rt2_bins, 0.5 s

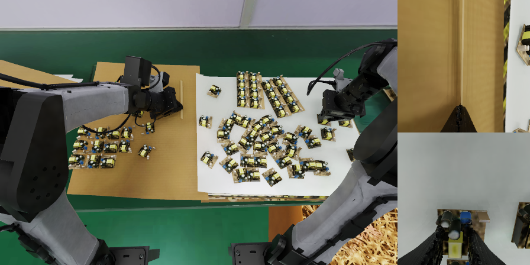R 373 -430 21, 11 -2 -99, -25 -97 0, 23. L 434 29 8, 38 -61 -70, -3 -76 64, 1. Camera 45 -18 523, 49 -2 -87, -3 -100 1

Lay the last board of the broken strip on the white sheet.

0 128 128 149 129 128 127 137 128 128 129 128 128 129 211
